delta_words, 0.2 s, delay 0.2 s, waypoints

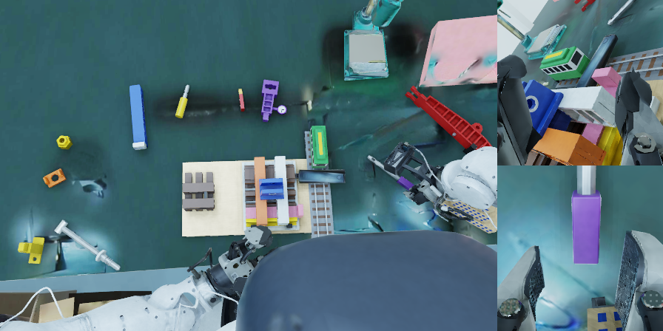R 398 1022 221, -18 97 14, 63 0 77, 45. L 49 915 78, 82 -6 56, 45 66 -60, 48. Camera 1050, 0 97 26, 100 0 0

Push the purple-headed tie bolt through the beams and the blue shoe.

R left 2 down 10 away 4 tipaway 0 close 2 L right 0 tipaway 0 open 1
